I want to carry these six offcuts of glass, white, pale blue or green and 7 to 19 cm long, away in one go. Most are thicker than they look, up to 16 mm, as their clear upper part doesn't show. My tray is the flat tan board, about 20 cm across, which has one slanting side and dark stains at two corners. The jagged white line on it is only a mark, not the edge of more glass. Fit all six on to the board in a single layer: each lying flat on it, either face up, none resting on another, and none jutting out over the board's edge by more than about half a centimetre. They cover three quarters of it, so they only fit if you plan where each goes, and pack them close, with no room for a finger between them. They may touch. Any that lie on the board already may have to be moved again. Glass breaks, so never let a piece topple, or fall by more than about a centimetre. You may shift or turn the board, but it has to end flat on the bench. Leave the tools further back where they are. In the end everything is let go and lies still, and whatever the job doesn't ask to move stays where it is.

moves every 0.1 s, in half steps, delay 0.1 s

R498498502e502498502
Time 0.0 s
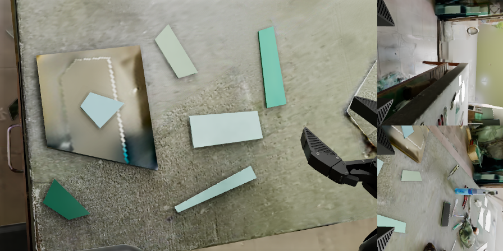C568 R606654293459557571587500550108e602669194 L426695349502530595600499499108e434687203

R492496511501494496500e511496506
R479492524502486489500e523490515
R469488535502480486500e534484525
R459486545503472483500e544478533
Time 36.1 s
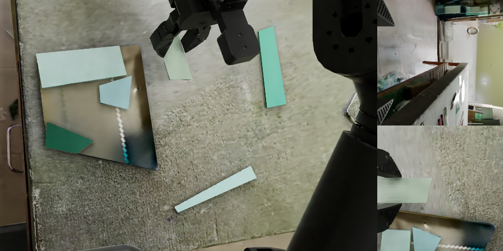C568 R555696324500599489402498481044e575576284 L426695349502530595600499499108e434687203

R492490426499588496490e534426450
R490494423497584496490
R486496423498580498490
R486496423498580498490
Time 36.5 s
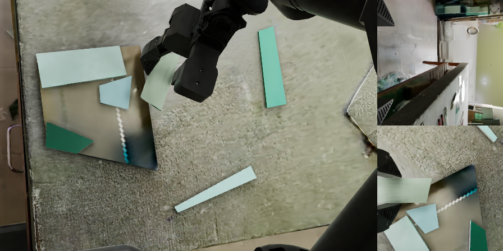C568 R551695310494599491411499545043e579563275 L426695349502530595600499499108e434687203

R484496424498580498490
R480496424500580498490e507458456
R480496424498578498490e512466460
R469500422498578502490
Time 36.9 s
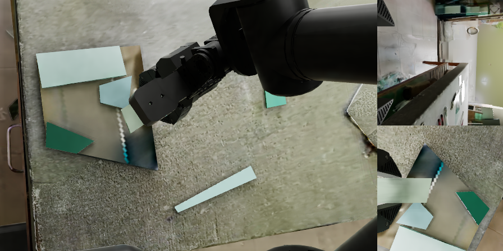C568 R547695296490599495454500589043e578554267 L426695349502530595600499499108e434687203

R470508428500578500490
R475518431498568498490
R476524439498560498490e507518519
R485522456498540500490e518526523
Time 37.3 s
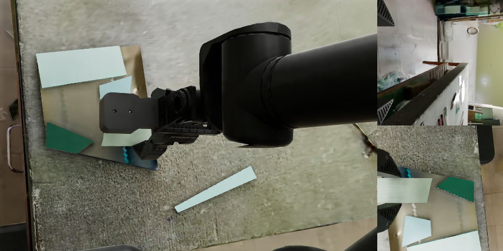C568 R542699284490599502507498600043e577553266 L426695349502530595600499499108e434687203

R484518466496522503490
R494510487498512500490
R497504492
hold
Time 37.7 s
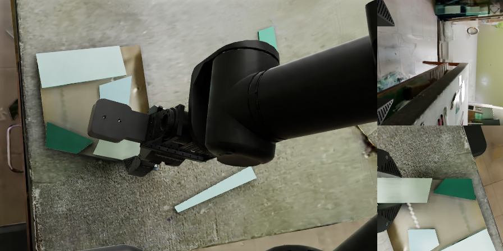C568 R541701280489599502517500599043e578556269 L426695349502530595600499499108e434687203

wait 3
R498506500
R500512500
R500518502
R500522502
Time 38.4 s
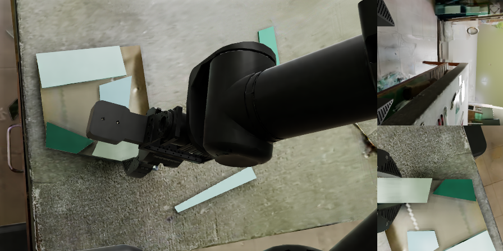C568 R540703279489599502517500599043e578558271 L426695349502530595600499499108e434687203

R502522502e511526518
R502522502e513526518
R498514500
R500510500
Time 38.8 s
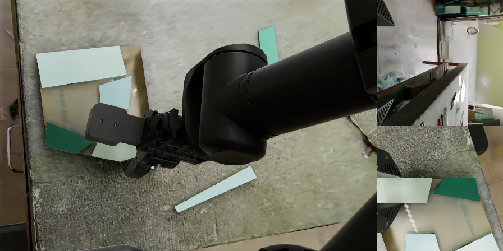C568 R541707279489599502517500599043e579561274 L426695349502530595600499499108e434687203

R498504502500500502514
R499500504500500502506
hold
hold
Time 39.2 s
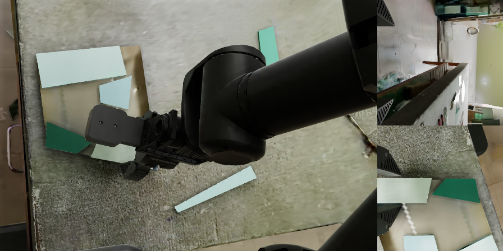C568 R540707279489599502517500599049e580562274 L426695349502530595600499499108e434687203

hold
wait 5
R500492500
R500484500
R509468503500502500500
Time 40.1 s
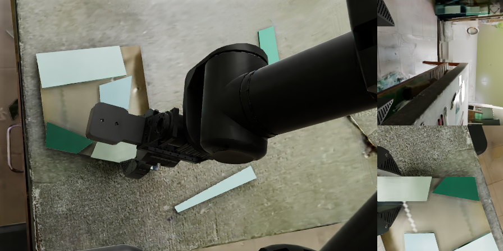C568 R540706280488599502517500599049e581560272 L426695349502530595600499499108e434687203

R513458506500506500500
R537456528502520500511
R560456543502530500511
R587468563502542498508
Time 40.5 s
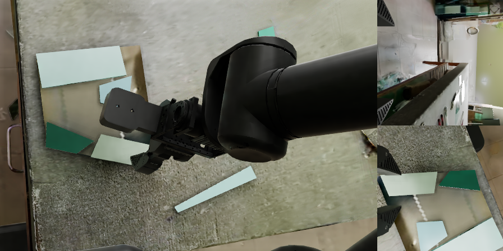C568 R548697284489599503529501596057e587555264 L426695349502530595600499499108e434687203

R603480577502548500500
R614492581502552500500
R616498581502554500500
R614500579500554500500
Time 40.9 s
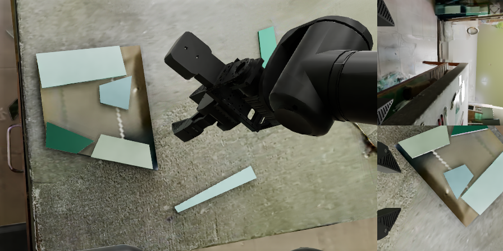C568 R570695300491599507561500579059e595555258 L426695349502530595600499499108e434687203

R614500577500554498500
R616502577500552498500
R615504575500552500500
R615512575500552498500
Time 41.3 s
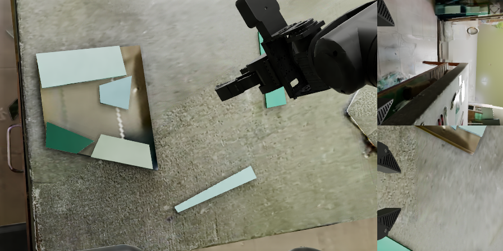C568 R593694316494599510587500550059e599560261 L426695349502530595600499499108e434687203

R615520575500552498500
R604534564500546498500
R594542556498540498500
R561538537498528500500
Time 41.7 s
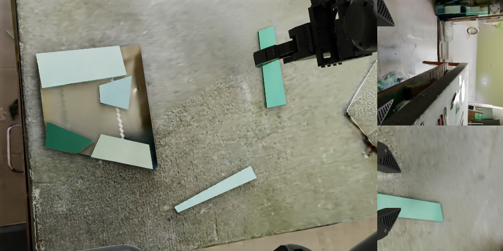C568 R615699330498599511598500518059e600569268 L426695349502530595600499499108e434687203

R536530525500516498500
R513518508498508500500
R502508502
R496504501
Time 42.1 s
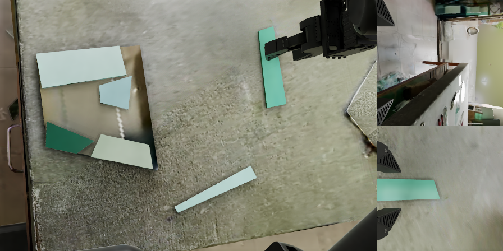C568 R620703333499599511599499510059e600575273 L426695349502530595600499499108e434687203

R496502499
R496502499
R496502499
hold
hold
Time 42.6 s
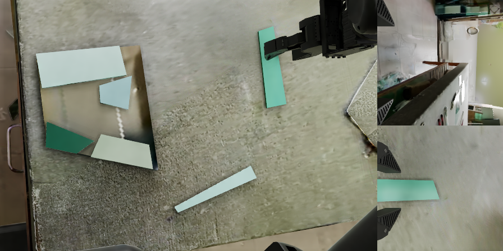C568 R620703334499599511599500510059e600576273 L426695349502530595600499499108e434687203

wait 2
R500512498
R500526498
R502534498
R502536500
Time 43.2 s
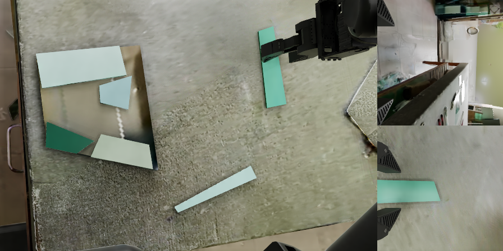C568 R619707333499599511599500510059e601578274 L426695349502530595600499499108e434687203

R502526502
R502518502
R503506504502500500475
R503502504502500500475
